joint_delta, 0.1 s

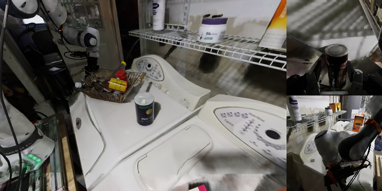R joints 15 23 26 -111 0 115 94, 388 368 18, -35 -7 -94, -73 -61 31, 57. Camera 277 -535 440, 43 67 -61, 82 -57 -4

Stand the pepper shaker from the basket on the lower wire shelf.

R499498500499501498499459
